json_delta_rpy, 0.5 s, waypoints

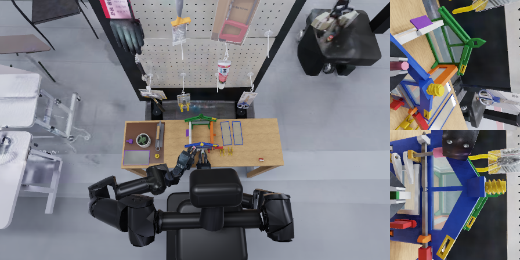R 329 -4 101, 97 0 -24, 0 -100 -2, 10. L 336 52 190, 77 -46 -45, -51 -86 1, 11. Camera 63 48 1354, 32 -1 -95, -3 -100 0

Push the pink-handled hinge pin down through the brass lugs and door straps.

{"right": {"position": {"x": 0.0, "y": -0.2, "z": -0.5}, "rotation": {"roll": -0.1, "pitch": 0.1, "yaw": -0.1}, "grip": 0.00}, "left": {"position": {"x": -1.0, "y": -2.7, "z": 17.5}, "rotation": {"roll": -1.1, "pitch": -1.0, "yaw": 0.0}, "grip": 0.00}}
